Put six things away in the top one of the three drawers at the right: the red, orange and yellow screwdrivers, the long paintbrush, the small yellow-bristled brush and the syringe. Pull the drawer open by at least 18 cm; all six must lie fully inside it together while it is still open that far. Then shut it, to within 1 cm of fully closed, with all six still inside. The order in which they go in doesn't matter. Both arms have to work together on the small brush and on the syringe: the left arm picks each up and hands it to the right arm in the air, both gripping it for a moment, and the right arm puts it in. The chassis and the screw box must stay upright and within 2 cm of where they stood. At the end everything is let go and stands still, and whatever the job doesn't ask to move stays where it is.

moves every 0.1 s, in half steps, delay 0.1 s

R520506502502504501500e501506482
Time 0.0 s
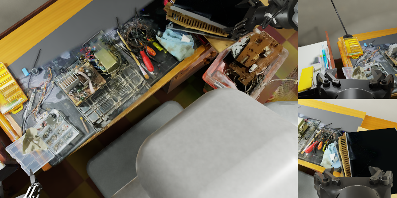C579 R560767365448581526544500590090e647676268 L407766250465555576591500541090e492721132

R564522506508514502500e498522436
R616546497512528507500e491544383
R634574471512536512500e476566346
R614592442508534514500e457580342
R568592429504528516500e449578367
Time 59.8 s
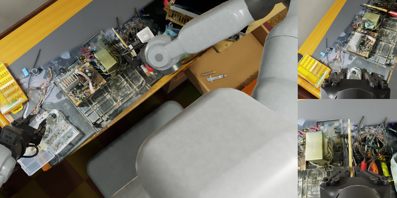C579 R487805346464591521571512569010e586687352 L422771287511583554592513462031e395645188

R529500510502480515491e585500467
R540498507504478512491e589498460
R555500498504476509491e590492454
R569502490505474508491e592486448
R586506484503474502491e591480440
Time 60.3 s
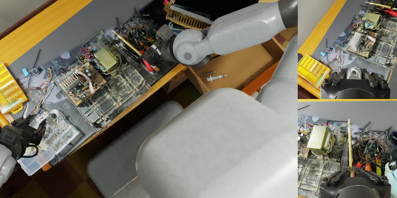C579 R495804346449585515550516585010e607686342 L422771287511583554592513462031e395645188

R602510473502474497491e587476436
R612510469502474492491e583470431
R624514460500474488491e576466427
R635516457499474483491e570460425
R648518451497476477491e561456425
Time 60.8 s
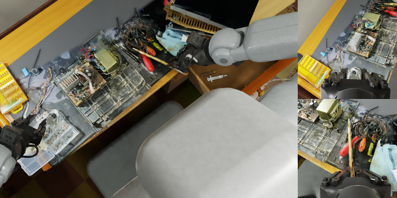C579 R522806336452588502526512596010e626679326 L422771287511583554592513462031e395645188

R651514450495478476491e555454423
R650508452495482476491e548454424
R648504455497484475491e541452427
R645500452493486473491e531454432
R636496455493490473491e525456438
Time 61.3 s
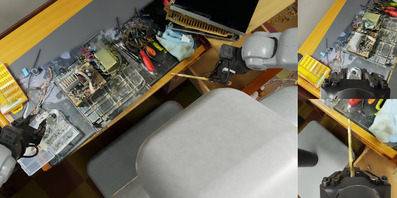C579 R559808323473596490509513599010e637668309 L422771287511583554592513462031e395645188

R623492462494492475491e518460446
R605490465493494480491e514464453
R587490475497496482491e509470461
R565492481497498486491e506478471
R537494485498500492491e503486483
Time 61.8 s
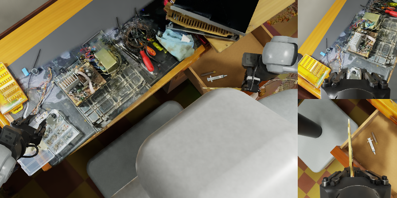C579 R583806315491598485506516599010e640661299 L422771287511583554592513462031e395645188

R517498494e502494492
R505498499
R504500500
R504500500
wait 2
R505506508e498500508
R507522532504498500491e489502531
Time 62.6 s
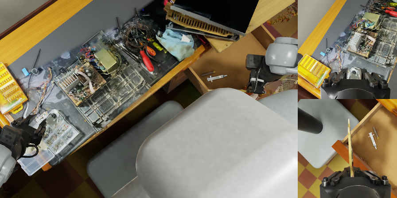C579 R585806315493599485507515599010e640660300 L422771287511583554592513462031e395645188

R504542563511498502491e478508561
R504564584517500503491e466520584
R495586595520502505491e458538598
R487604592519508507491e451564601
R477618582520514510491e451588590
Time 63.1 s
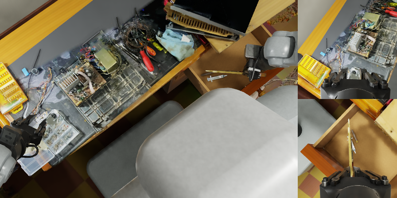C579 R584822339487599503510498599010e633667315 L422771287511583554592513462031e395645188

R480626565520520510491e454606570
R490628543520526510491e461616546
R503620525518530509491e471614522
R521606501514530504492e483602501
R531582483509526501492e489580491
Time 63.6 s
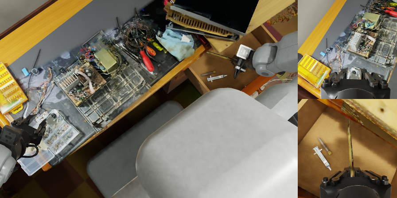C579 R582848355483595526532481593010e625688327 L422771287511583554592513462031e395645188

R522552478504516500491e494550490
R510524487502506501492e499522495
R500508496
hold
hold
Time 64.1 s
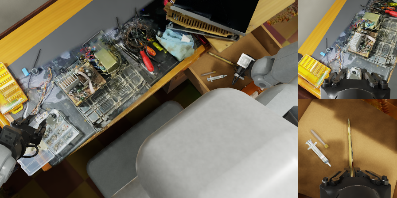C579 R586856353485594531541477588010e623697325 L422771287511583554592513462031e395645188

R498502496
hold
hold
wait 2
R500500500500500500514
R500500500500500500514
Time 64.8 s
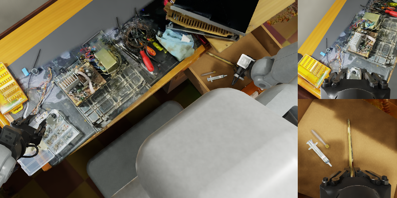C579 R586857352485594531541478588011e623698325 L422771287511583554592513462031e395645188

R500500500500500500511
hold
hold
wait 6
R495494501e501494503
R478474501496504500500e500480507
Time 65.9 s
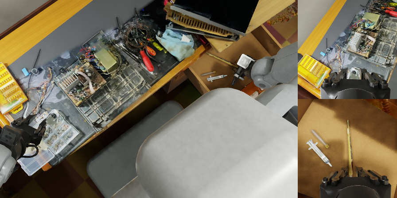C579 R585856352485594531541478588022e624695326 L422771287511583554592513462031e395645188

R458446496490506501500e503456511
R441420490488508504500e506436510
R435400473485510505500e511424504
R431386452481510505500e519418492
R429380432479512508500e525420478
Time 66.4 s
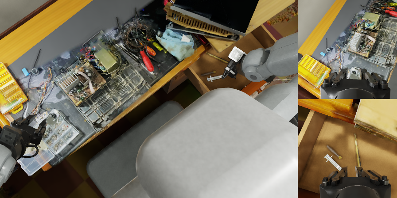C579 R572838344485597518549491587022e626684326 L422771287511583554592513462031e395645188

R428380413476512509500e530428465
R436388401476508509500e533440457
R435400410479506511500e533456452
R444418427484506511500e528472456
R461448456490504508500e518484469
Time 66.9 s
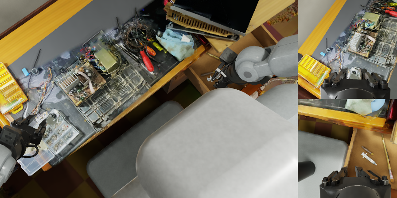C579 R556812320478598499556514582022e631671319 L422771287511583554592513462031e395645188

R487478483e508492486
R498494499
hold
hold
hold
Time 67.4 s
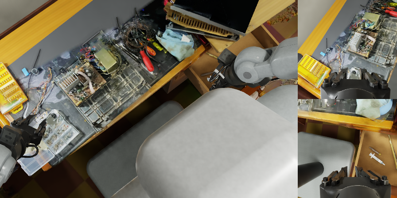C579 R554810318477597497556516581022e633670317 L422771287511583554592513462031e395645188

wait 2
R487500506502500501500e497506505
R453506528508506507500e485524526
R405510553513512513500e467550552
R370512569515518514500e443570576
R347508574517522515500e419582589
R338500569516524512500e396580596
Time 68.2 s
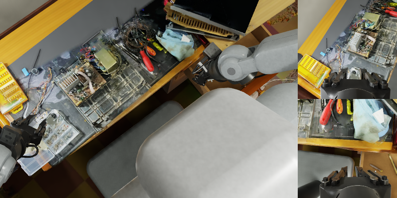C579 R532812332470595512568512573022e622681329 L422771287511583554592513462031e395645188

R342490557515524506500e374570597
R356484542513526501500e363558588
R381484520509524496500e363544574
R403482503506518494500e374528555
R430482496504512493500e398514539
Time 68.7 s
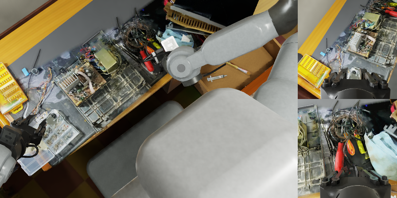C579 R504809342478593529584504554022e596694347 L422771287511583554592513462031e395645188

R456486495502506497500e436506522
R478494498e472502509
R495500501
hold
hold
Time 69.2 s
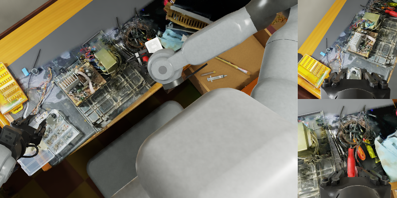C579 R498807341480593530586502551022e585696351 L422771287511583554592513462031e395645188

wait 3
R498510503501500498514
R498522508501500498514
R496530507500500500510
R497532505
R497530505
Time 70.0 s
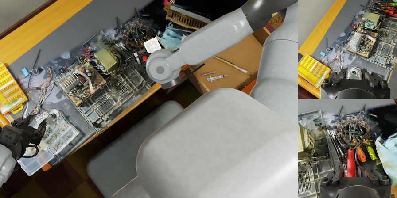C579 R497811343480593530586501551035e583697351 L422771287511583554592513462031e395645188

R497526505
R499516502500500500465
R499506497500500500465
R499502497500498500476
R499502497500498500478
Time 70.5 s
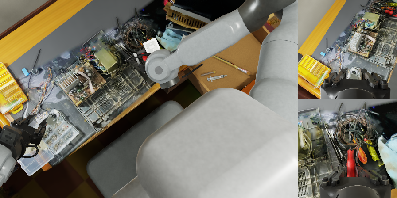C579 R497815344480593531586501551023e582699351 L422771287511583554592513462031e395645188

R499502497500500500478
R500502496500500500478
R503492490
R505480487
R507472488
